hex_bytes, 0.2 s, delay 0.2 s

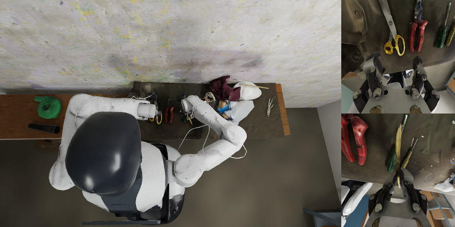R 124 1168 291, 0 100 1, 94 0 35, 6. L -110 1111 283, 12 97 21, 99 -9 -12, 79. Camera 1242, 0 97 24, 100 0 0

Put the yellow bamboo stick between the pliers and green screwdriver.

8957608308108048EDFFF8067FE7FF80080080055A
